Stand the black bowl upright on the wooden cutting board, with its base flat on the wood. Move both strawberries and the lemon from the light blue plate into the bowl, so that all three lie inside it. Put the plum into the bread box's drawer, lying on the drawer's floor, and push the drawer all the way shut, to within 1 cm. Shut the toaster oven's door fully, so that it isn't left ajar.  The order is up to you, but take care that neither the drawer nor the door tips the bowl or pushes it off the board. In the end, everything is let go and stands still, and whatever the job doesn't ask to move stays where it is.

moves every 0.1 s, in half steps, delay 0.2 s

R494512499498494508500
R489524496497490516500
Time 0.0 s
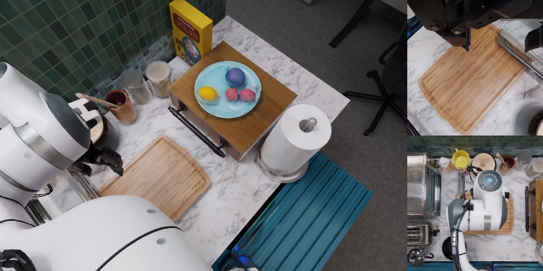C569 R431667281509599486599490498084e511567212

R471556490491476535500
R462582484488466551500
R461602482485458562500
R463610480484454568500
R461612480486452571500
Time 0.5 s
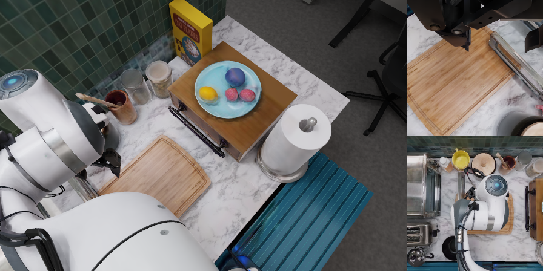C569 R425674280495598481599507510084e511567213

R457614483486452571500
R451616482487450571500
R446616483487450573500
R448606485488454567500
R450596484489458561500
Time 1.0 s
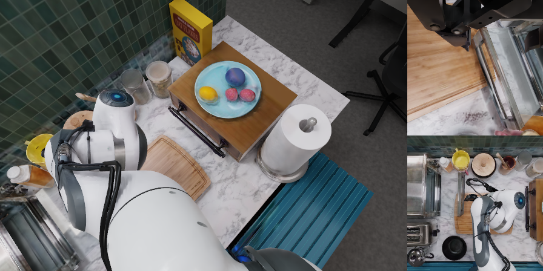C569 R417695274462584462579551534085e507570220

R456564487490468547500
R459538492492476537500
R467512499495486524500
R474492505499492516500
R480484506500496510500
